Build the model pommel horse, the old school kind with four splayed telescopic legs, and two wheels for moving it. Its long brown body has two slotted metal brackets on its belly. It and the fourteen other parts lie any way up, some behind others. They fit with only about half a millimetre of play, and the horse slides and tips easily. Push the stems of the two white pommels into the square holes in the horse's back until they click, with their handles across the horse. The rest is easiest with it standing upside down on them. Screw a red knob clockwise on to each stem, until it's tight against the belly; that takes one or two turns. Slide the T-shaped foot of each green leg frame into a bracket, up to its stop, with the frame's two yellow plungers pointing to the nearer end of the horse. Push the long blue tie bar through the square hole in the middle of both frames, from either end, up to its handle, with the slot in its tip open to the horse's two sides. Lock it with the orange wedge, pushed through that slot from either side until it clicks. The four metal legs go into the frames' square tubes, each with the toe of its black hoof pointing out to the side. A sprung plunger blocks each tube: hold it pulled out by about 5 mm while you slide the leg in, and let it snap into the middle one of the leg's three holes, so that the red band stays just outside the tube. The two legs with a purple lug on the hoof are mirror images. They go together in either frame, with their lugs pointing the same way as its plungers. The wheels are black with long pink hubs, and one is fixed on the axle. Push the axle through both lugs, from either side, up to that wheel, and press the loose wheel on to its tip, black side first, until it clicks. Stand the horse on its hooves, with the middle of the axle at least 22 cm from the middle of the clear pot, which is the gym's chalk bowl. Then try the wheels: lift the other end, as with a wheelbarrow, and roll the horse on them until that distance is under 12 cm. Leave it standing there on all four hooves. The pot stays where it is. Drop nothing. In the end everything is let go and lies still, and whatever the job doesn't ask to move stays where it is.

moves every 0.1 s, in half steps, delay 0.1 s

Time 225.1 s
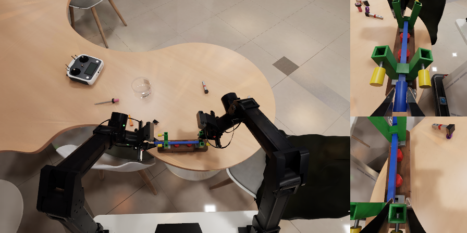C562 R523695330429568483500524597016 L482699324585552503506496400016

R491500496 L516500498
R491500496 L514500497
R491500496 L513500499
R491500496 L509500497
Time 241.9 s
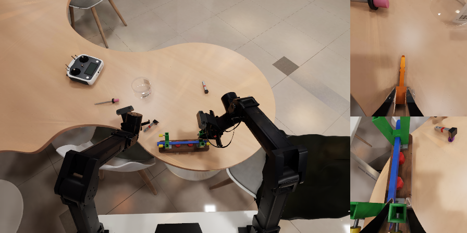C562 R523695330428567481495523597016 L444719360479573565594498533013

R500500500500500500521
R497498501501500503516
R494494498
R494494498
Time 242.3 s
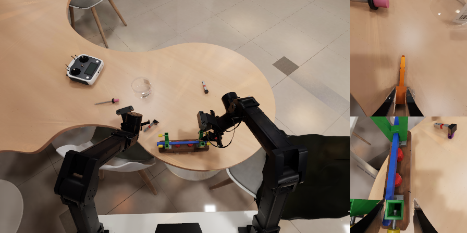C562 R524696331430569481496522597035 L444719360479573565594498533013

R494492498
R494494498
R497496498 L497464486
L496426473
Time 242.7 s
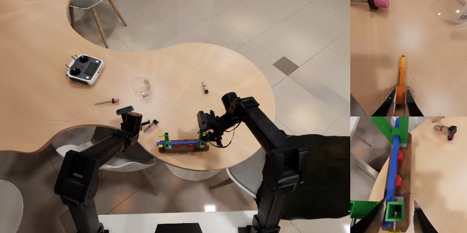C562 R523696330428567481496523597035 L443719358478574563594499533013

L487382469
L480360469508500498490
L475360459507498500490
L473366450507498500490
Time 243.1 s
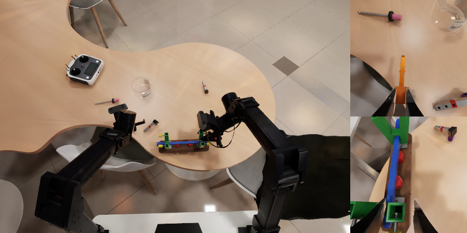C562 R523695330428567481495523597035 L440697349478575563594499533013

L517392446503502499490
L561410450501504498490
L609448458499506497490
L622470467499504497490
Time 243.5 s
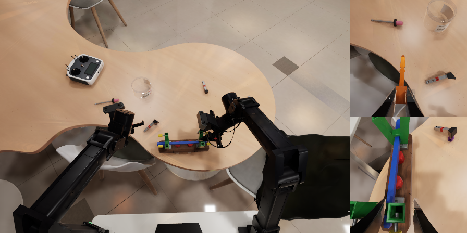C562 R523695330428567481495522597035 L449682338481577562596500529013

L628484469503502499490
L627484463504502501490
L622480455507502500490
L620478448508502498490
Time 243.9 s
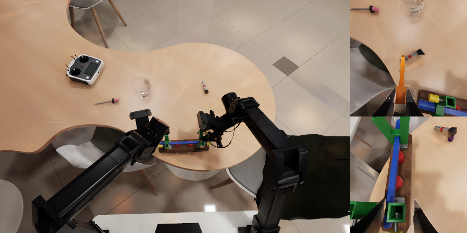C562 R523695330428567481495522597035 L475681329484578560597502523014

L614478440511504498490
L613476434513506499490
L606474427516506498490
L603474420518506498490
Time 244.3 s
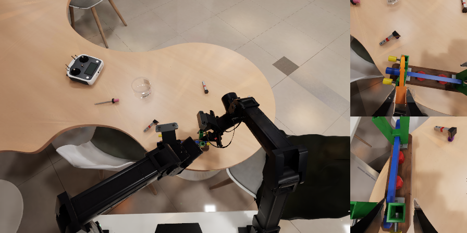C562 R523695330428567481495522597035 L496680314487576563599504516014

R523476509 L597474414519508496490
R549454517 L594476412521510495490
R572454515 L597508440517508492490
R578470502494496501500 L601538469516506491490
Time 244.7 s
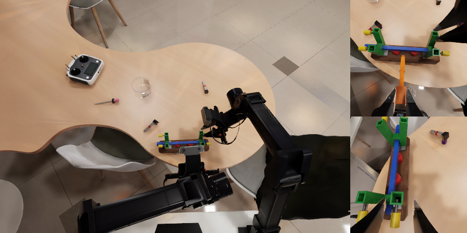C562 R530688334428567484496520598035 L515679296493571570600503507014

R561528493502494526500 L586570520511502491490
R543580490509496550500 L572580551510502490490
R518602484519502561500 L553570565508500491490
R499590480527508564500 L541558557506500492490
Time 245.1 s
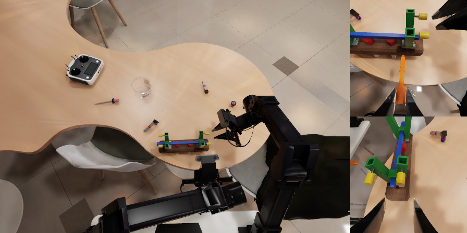C562 R540699331414548484492517598035 L526696302493570572600502507014

R490560479528510551500 L529528549506502492490
R495540482523510537500 L521508548506502492490
R500516493515506520500 L516494533505500493490
R500506500506504509500 L513492516505500493490
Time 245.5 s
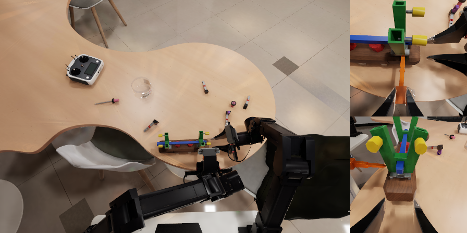C562 R539707327404527494494503600035 L528701309495569572600501506014

L513488506505502493490
L513488506505502493490
L513484506505500493490
L513482506505500493490
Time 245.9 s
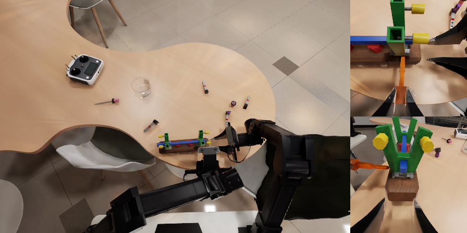C562 R538708327403525495495499600035 L528702309495570572600501506014

L511486505505500493490
L505490503
L503492502
hold
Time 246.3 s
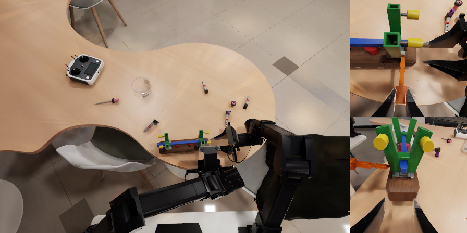C562 R539708327403525495495500600035 L530700310497569573600498506014

hold
hold
R501502498500500500536
R501502498500500500536
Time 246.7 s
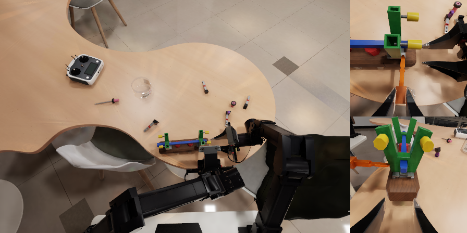C562 R539708327403525495496501600042 L529700310497568573600498506014

R500500500500500500523
R500500500500498500505
hold
hold
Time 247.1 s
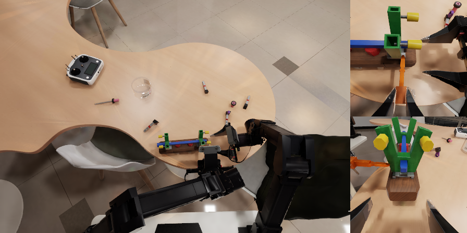C562 R539708327403524495495502600071 L529700310497568573600498506014

hold
hold
hold
hold
hold
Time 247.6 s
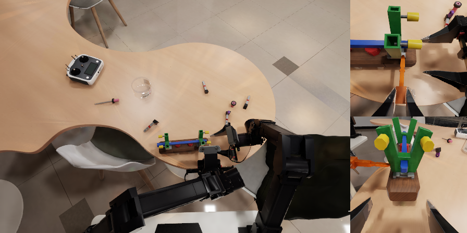C562 R539708327403524495495501600071 L529700310497568573600498506014

R480506501
R461510500501496498500
R454506503501494498500
R462502506503496499500
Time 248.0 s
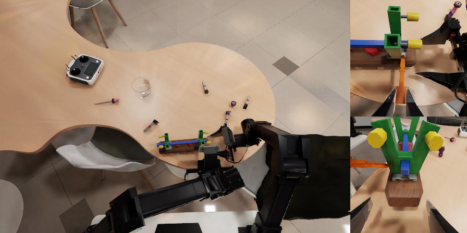C562 R534710326403525493493501600071 L529700310497568573600498506014

R475500505
R481498504501498498500
R489496505
R496496502
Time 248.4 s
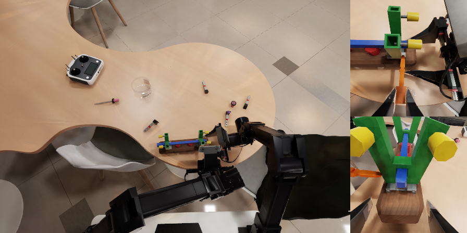C562 R529710327404526491491501600071 L529700310497568573600498506014

hold
hold
R499498502502500501470
R499498502502500501470
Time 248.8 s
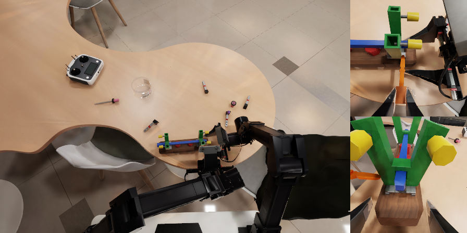C562 R529710327404526491490501600060 L529700310497568573600498506014

R499498502500500500481
R500498500500500500490
R500498500500500500489
R500498500500500500489
R500498500
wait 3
L504500505503496502490
L506502509508492503490
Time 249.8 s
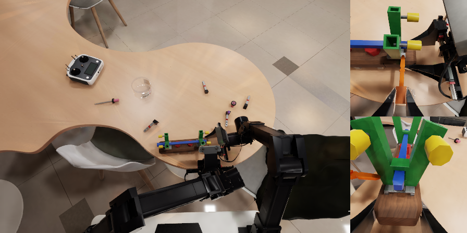C562 R529710327404526491490501600052 L530699310497568573600499506014

L502504511508492503490
L498504511
L499500509
L499500504
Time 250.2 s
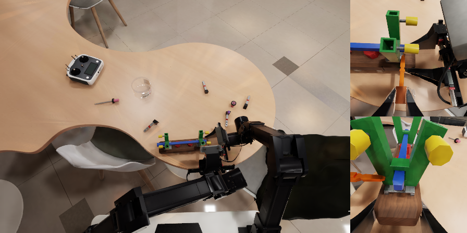C562 R529710327404526491490501600052 L530700312494565576600499509014

hold
hold
hold
L499502504
L499502504
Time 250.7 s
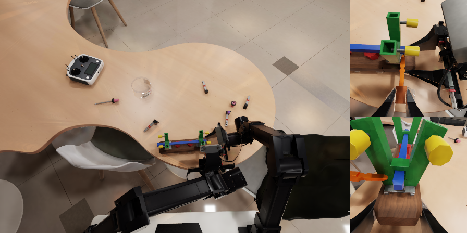C562 R529710327404526491490501600052 L530700312494565576600499509014

L498502506
L498502506
L500502507
L500500507
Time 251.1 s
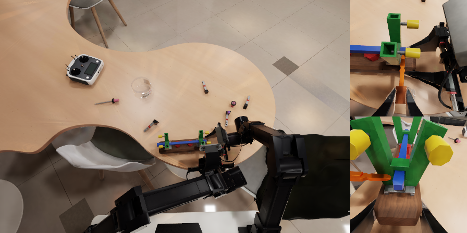C562 R529710327404526491490501600052 L530700313493565576600499510014

L500500507
L500500507
L502500508
L503500507
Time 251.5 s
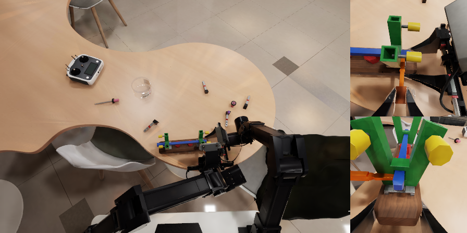C562 R529710327404526491490501600052 L530700314493565576600500510014

L502500508
L500502510
L502500508
L502500504
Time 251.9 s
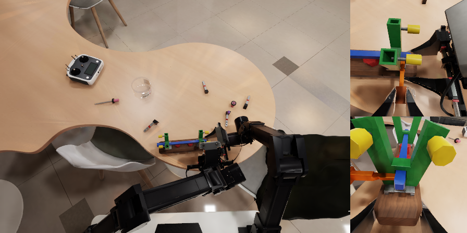C562 R529710327404526491490501600052 L529700316493565576600500510014

hold
hold
L501500506
L500498510
L500498517
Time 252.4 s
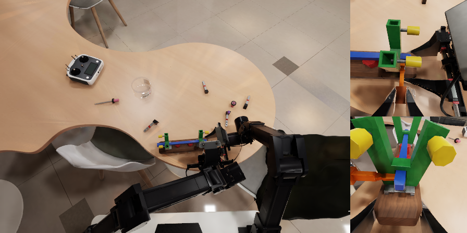C562 R529710327404526491490501600052 L529700316493565576600500510014

L500498522
L500498522
L501498520
L500500517
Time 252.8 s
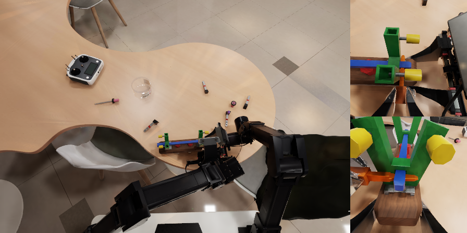C562 R529710327404526491490501600052 L529700320493565575600500510014

L501500513
L500498510
L500498510
L499498509
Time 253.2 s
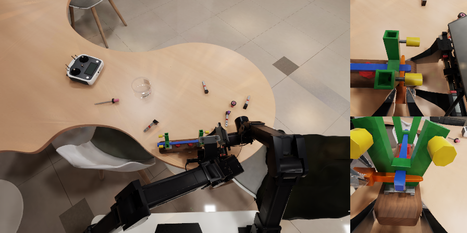C562 R529710327404526491491501600052 L529700321493566575600500509014

L499498509
L499498509
L499498509
L500498507
L500498507
L500500507
L498498506
L498498506
L499498504
L499500504
L499498504
L499498504
L499498504
L499498504
L499498504
R500500500 L501500503
R502500501 L500500500
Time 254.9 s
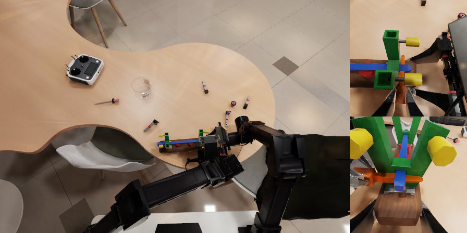C562 R529710327404526491491501600052 L529700321494566575600500509014

hold
hold
hold
hold
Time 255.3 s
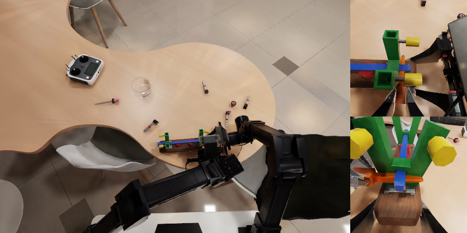C562 R530710328404526491491501600052 L530700321494566575600499509014

R500500500499500502514 L500500500502500501515
R500500500499500502514 L498502499501500503515
R500502500500502500511 L499502497501500503512
R507514505503502492500 L501502488
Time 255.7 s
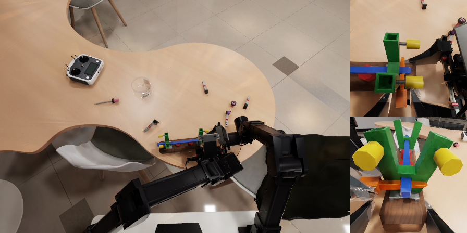C562 R529709327403522490490501600065 L529700323493564576599499510027

R505512506503502492500 L501500488
R505510506503500492500 L501500491
R507506505502500494500 L503500492
R536496508 L503500495
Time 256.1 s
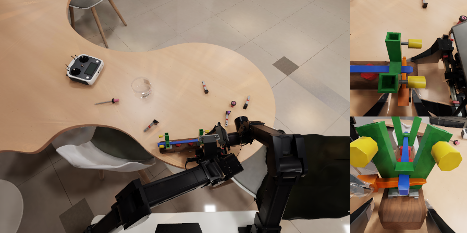C562 R529710327404525491491501600065 L529700322492564576600500510027

R565490508 L502500497
R568490493489500478500 L502480475
R547494474479496457500 L503458453
R530506481473504436500 L484426467494502501500
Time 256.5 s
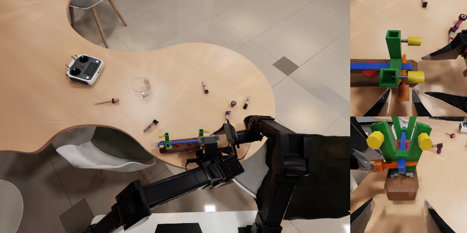C562 R540708327408537489491506599065 L530698318492565575600501509027

R528522495470518426500 L462404496491504503500
R531534521476540425500 L433392517487504505500
R537536542484554428500 L421390516482508509500
R541526564494568441500 L408396510479512510500
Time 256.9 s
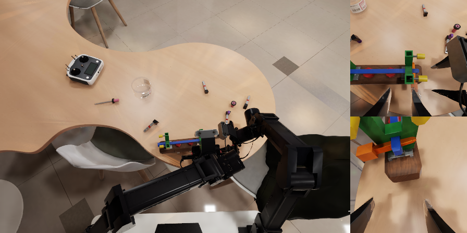C562 R545711329432573496516520597065 L520677319493569572600503507027

R541516574502574451500 L399404506476514510500
R541500581510582463500 L386450519470522509500
R541488586519588472500 L377490532466530508500
R540480590526592484500 L377532542466538504500
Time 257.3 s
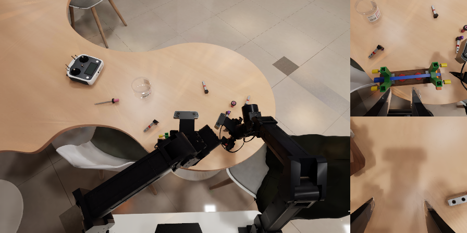C562 R552713340456587522557508582065 L502665322495578562600508498027

R541476593532592493500 L389548543472546495500
R540476587535588505500 L395552533485556487500
R538474579538582511500 L395548526495560482500
R529474564536568515500 L404536512511562481500
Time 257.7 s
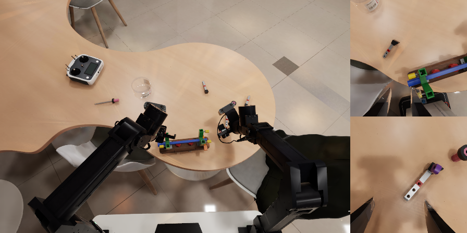C562 R559711355483581557594495535065 L473675329513588546595502470027

R523472552533556513500 L415530505520560482500
R517476538527540511500 L443518498525550485500
R516478530524532511500 L463510497525540488500
R511486520514520507500 L488500499516526491500
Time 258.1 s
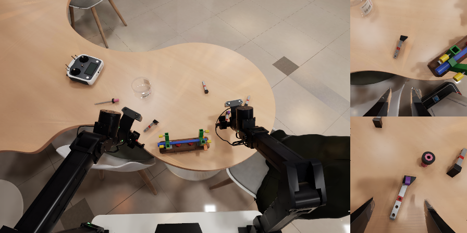C562 R562708361495570571600499508065 L457681328532581548584499445027

R505490513508510503500 L502494504509514494500
R502494508506504499500 L512494503503508495500
R502494508506502499500 L512494501503506495500
R502494508506502499500 L510496500502504494500
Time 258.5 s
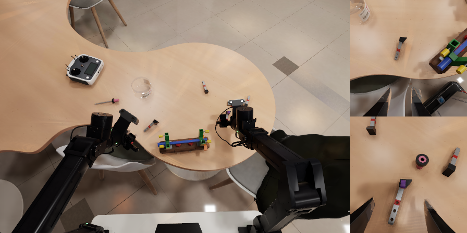C562 R562707362497569573600500504065 L456681328535580549581501442027

R502494508 L509496501502504494500
R503496507 L507496500
R501498503 L504498501
R501498503
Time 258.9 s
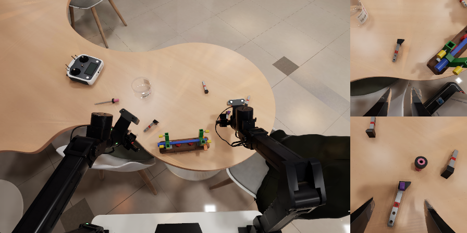C562 R563707362497567574600500504065 L458680328537579549580499440027

hold
hold
hold
R500498500500500500461
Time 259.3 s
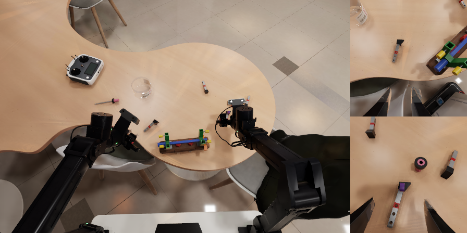C562 R563707362497567574600500504065 L458680328538579549580499440027

R500498500500500500461
R500500500500500500474
R500500500500500500493
hold
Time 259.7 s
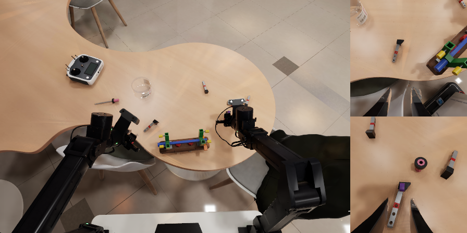C562 R563707362497567574600500504027 L458680328538579549580499440027

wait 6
R500510514
R500522529
R500528532
R501524530
